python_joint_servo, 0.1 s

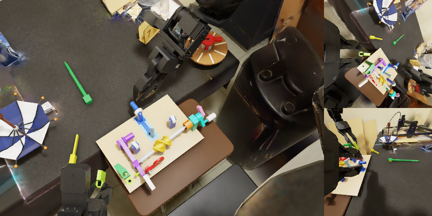R joints 91 -156 -59 -66 -155 41 3, 461 31 105, -4 71 -70, 2 -70 -71, 22. L joints 5 95 -36 -136 72 20 16, 314 252 88, 46 -34 -82, -63 -78 -2, 18. Camera 134 182 787, 35 -24 -91, -58 -82 0
right.servo_j([1.591, -2.722, -1.025, -1.149, -2.711, 0.718, 0.046])
right.gripper.move(0.022)
left.servo_j([0.089, 1.657, -0.625, -2.369, 1.250, 0.352, 0.280])
left.gripper.move(0.018)

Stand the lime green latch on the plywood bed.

left.servo_j([0.096, 1.546, -0.617, -2.470, 1.306, 0.524, 0.440])
left.gripper.move(0.000)
